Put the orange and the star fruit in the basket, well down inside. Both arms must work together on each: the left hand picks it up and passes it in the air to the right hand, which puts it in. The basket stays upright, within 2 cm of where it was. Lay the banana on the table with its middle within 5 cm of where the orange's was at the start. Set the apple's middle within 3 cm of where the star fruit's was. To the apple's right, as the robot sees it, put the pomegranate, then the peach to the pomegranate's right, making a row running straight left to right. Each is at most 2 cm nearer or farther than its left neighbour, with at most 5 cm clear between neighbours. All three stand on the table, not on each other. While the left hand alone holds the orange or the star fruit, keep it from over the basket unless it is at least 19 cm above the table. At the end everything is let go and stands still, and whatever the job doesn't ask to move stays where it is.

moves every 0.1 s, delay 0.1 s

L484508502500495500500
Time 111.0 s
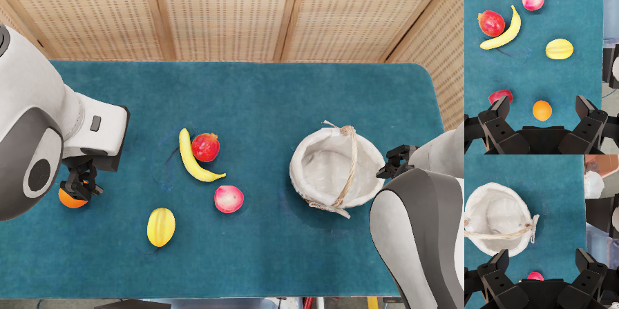C569 R570642284499600502487502401085e557561164 L446643299500600501490501401085e432560181

L468517504500490500500
L450532507500487500500
L446539508500485500500
L448547508500485500500
L452550508500487500500
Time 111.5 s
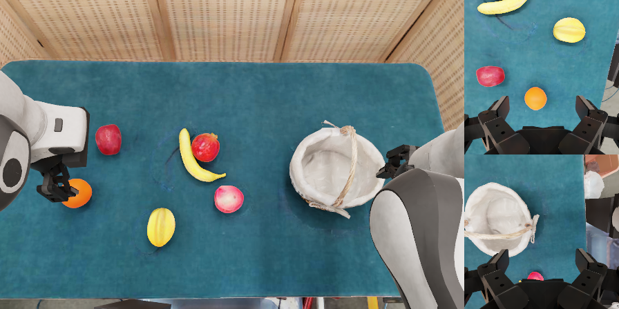C569 R570642284499600502487502401085e557561164 L426657301500600501512501401085e435558188

L460555507500488500500
L463558507500489500500
L470559506500492501500
L474558505500493501500
L486544504500496500500
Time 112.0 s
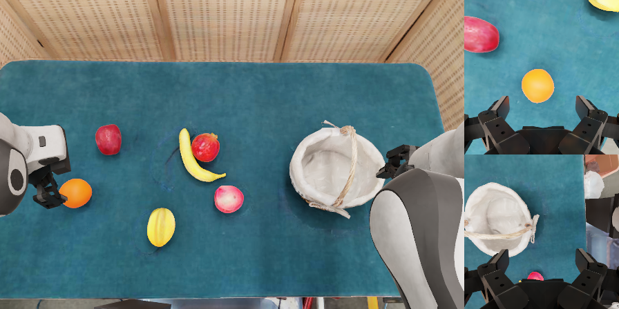C569 R570642284499600502487502401085e557561164 L406686304500600500532500405085e432553212

L493530503
L499510503
L500502501
hold
hold
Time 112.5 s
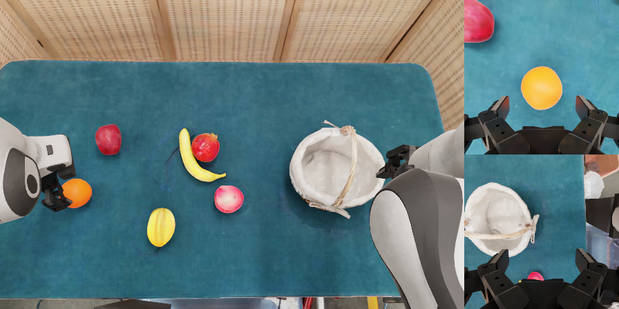C569 R570642284499600502487502401085e557561164 L403697305500600500534500406085e430553227

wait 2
L499510500
L499520501
L498531502
L499533502
L499530503
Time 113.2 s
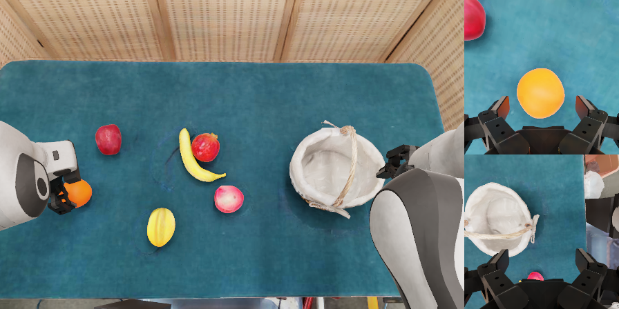C569 R570642284499600502487502401085e557561164 L403706304500600500534499406085e429555236

L500527503
L500519503
L500511502
L499502501500500500460
L500499501500500500460
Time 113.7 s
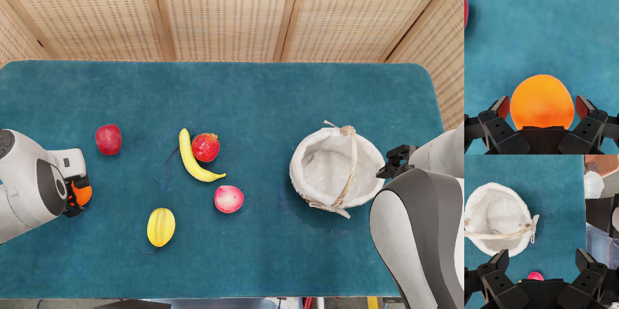C569 R570642284499600502487502401085e557561164 L403715304500600500534500406083e429559248

L500499501500500500460
L500499500500500500460
L500501500500500500460
L500501500500500500460
L500501501500500500460
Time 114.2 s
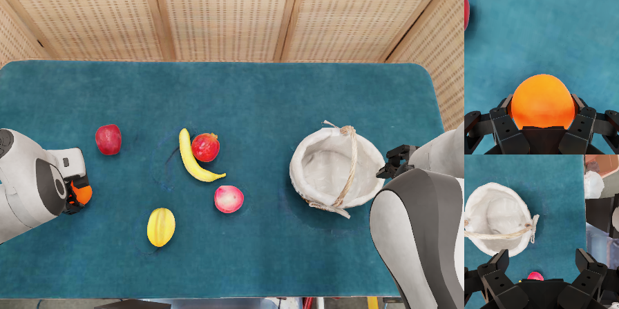C569 R570642284499600502487502401085e557561164 L403715305500600500534500406068e429559248

hold
R492495505498503506500 L502488501
R485490510495507513500 L504475501501501499490
R478485517493509519500 L523461501504505494490
R475485520492510521500 L540458499506510490490
R473486520492511522500 L557465500508513486490
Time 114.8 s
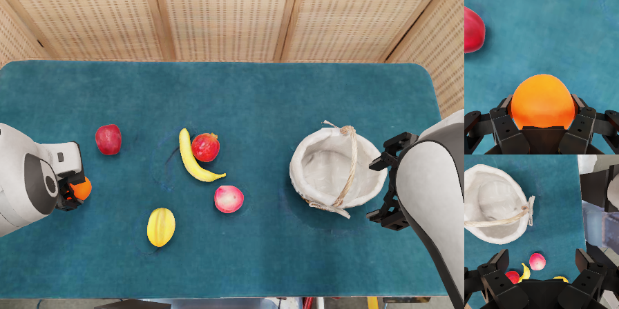C569 R563638288478598496477491403085e559557172 L409704305506600503528502404068e430555234

R473487519492511522500 L561471502509514485490
R474489519492511522500 L562475503510514485490
R474492519492510522500 L561475502510514485490
R474496519492510522500 L561473502510514484490
R474498520492511522500 L560474502509514484490
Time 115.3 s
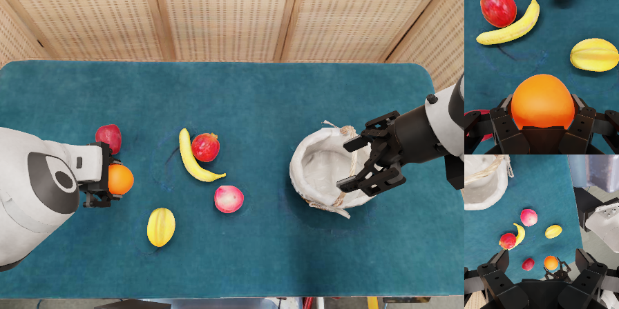C569 R551633296444582492467468411085e564553187 L438689306531594514506513401068e432552214

R474504520493511522500 L560474503509514485490
R474508520493511522500 L560474503509514485490
R476519518493510521500 L560473504510514485490
R477526517494510519500 L560473503510514485490
R485526512496506512500 L560474503509514485490
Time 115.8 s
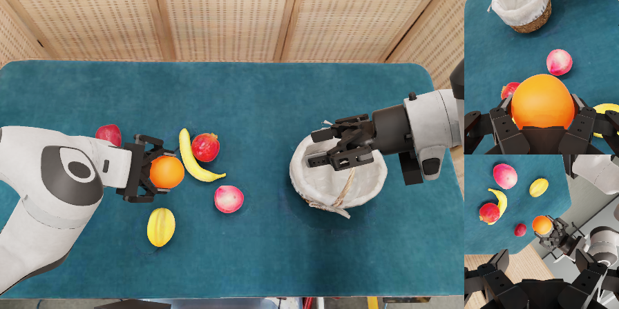C569 R536638307413549497468440426085e566553203 L474674307563576516483533407068e426553207

R493523506499503506500 L560474504509514485490
R499509503 L559475505509514485490
R500502502 L559475505509514485490
L555476504509513486490
L551478505508512487490
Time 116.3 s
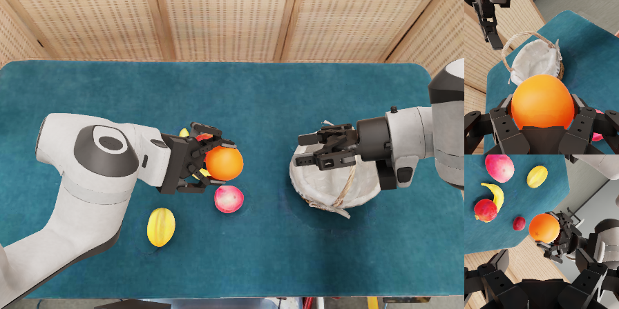C569 R533645309409542500470436429085e566553211 L503660308583556507472553420068e427553214

L536486504506509491490
L523492504503505494490
L508497503501501498490
L503499500
hold
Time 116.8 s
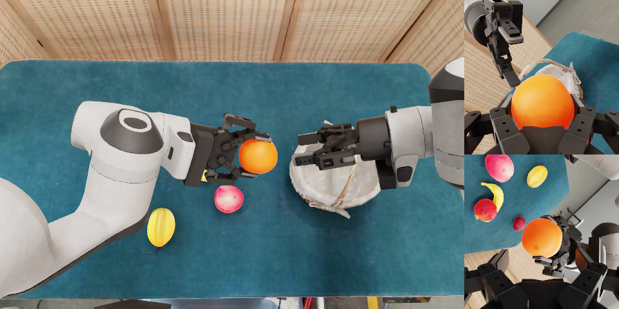C569 R533645309409542500470436429085e566553211 L520653309591542500470564429068e433553222

hold
hold
R491506499
R481511499
R471517499
R470518500
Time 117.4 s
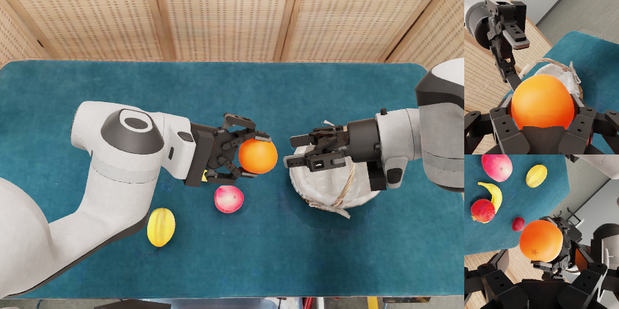C569 R528648309409542500470436429085e565553212 L520653309591542500470564429068e433553222

R472516501
R474514501
R482509501
R490506500
R499503500500500500460
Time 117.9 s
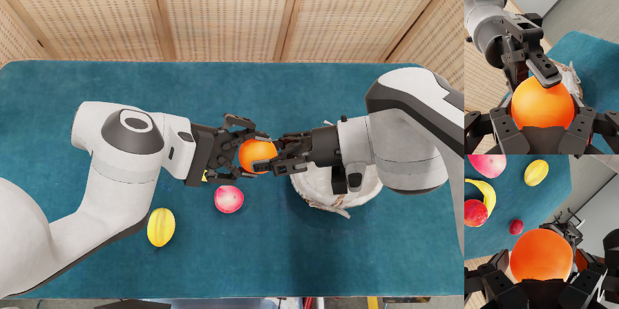C569 R515654309409542500470436429085e563553214 L520653309591542500470564429068e433553222

R501501500500500500460
R501501500500500500460
R501501500500499500460
R500501499500499500460
R500501499500499500460
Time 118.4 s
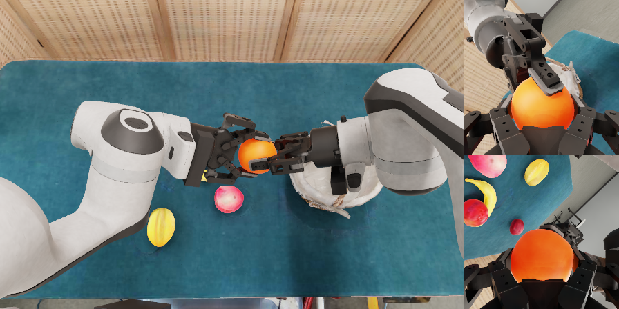C569 R515654309409542501470436429069e563554215 L520653309590543500470564429068e433553222

R500501499500499500460
hold
L500499500500501500518
L499499500500501500518
L499499500500500500518
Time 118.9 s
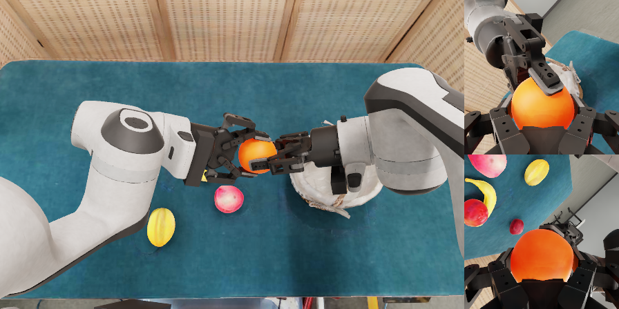C569 R515654309409542500470436429069e563554215 L520653309590543500470564429071e433553222

L498500500500500500512
L486495500
L475489500
R512494500 L455491495502503504500
R524489500 L444499490503508509500
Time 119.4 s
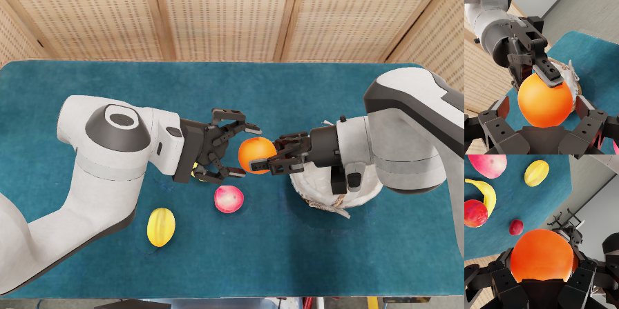C569 R516654309409542500471436429069e563554215 L513651309590544499468564430085e430553219

R547483500502500498490 L449517485504512515500
R559481499503498496490 L458528484505516519500
R566488498506496492490 L469537482505517521500
R566495500508494490490 L470537485506516520500
R565504501510494487490 L469536486506515520500
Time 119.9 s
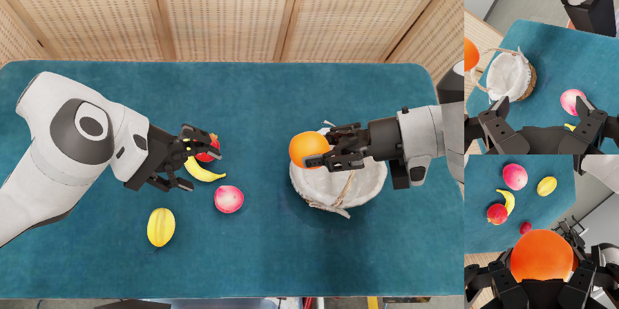C569 R543648309413550500468444423069e567553212 L491662302570569484434555449085e427553214

R566507501511493486490 L469537484506515520500
R567511501512492484490 L469536484506516520500
R565514502513492483490 L468536485507516520500
R562523505514492482490 L468537485507516520500
R559530505515492482490 L469537484507515520500
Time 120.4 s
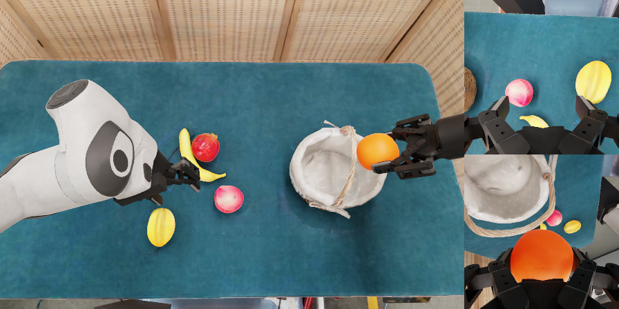C569 R579653311431572504467474409069e570554214 L475681294534591477407529479085e431552215

R538547507513492484490 L471534486506514519500
R518559510511493486490 L473531488506513517500
R493557510507496491490 L480522492504509512500
R482545511504499496490 L487514494503506508500
R484522507 L494505499501503503500
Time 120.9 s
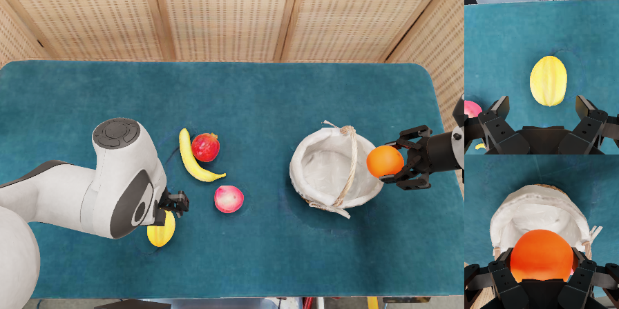C569 R591678314449585511475498403069e571556223 L463696287501598482400502502085e435552218

R491512504 L498502500
R497503501 L499501500
hold
hold
hold
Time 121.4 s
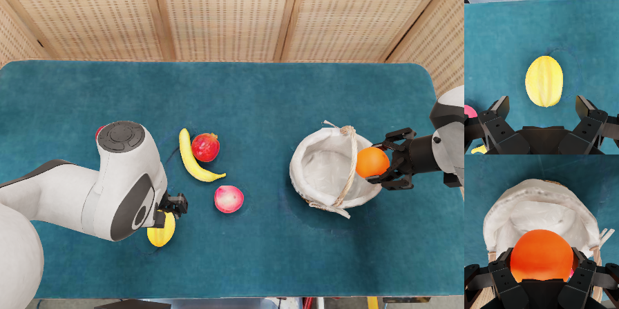C569 R587683316449585512476499403069e570557226 L462697287499598482400500504085e435552219

hold
hold
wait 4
R493509502 L499509497
R487519504 L498518494
R478532506 L497528492
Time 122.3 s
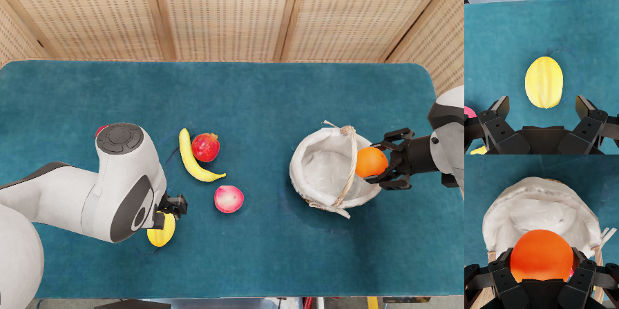C569 R585685316449585513475500403069e570557227 L461699286500598482400500504085e436553220

R474537508 L499531494
R474535508 L500529495
R477532508 L500527496
R479530507 L500517498
R479530508 L501510500
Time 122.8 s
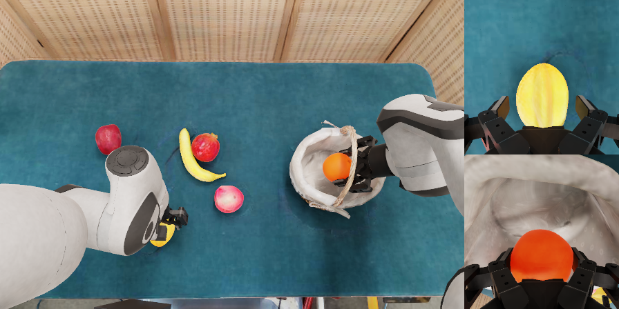C569 R573702319449585512475499403069e567562239 L460713283499598482400500504085e443555234

R482525507 L502502501500500500460
R486519507 L501500501500500500460
R493511505 L501499500500500500460
R495507503 L500500500500500500460
R498504502500501500516 L500500500500500501460
